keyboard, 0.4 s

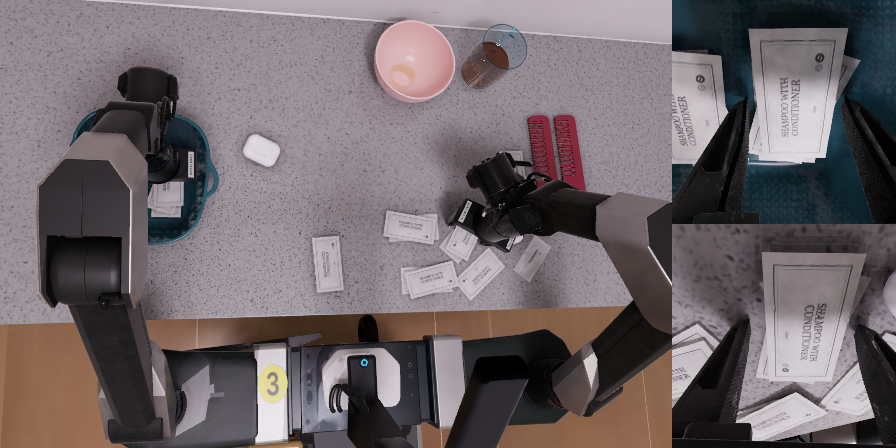R 398 840 115, 1 100 0, 88 -1 -47, 63. L -126 828 192, 3 100 0, 100 -3 4, 59. Camera 857, 18 97 14, 98 -18 0

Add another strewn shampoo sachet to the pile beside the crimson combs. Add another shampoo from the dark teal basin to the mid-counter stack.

R> f1 x26 L> f5 s1 x22
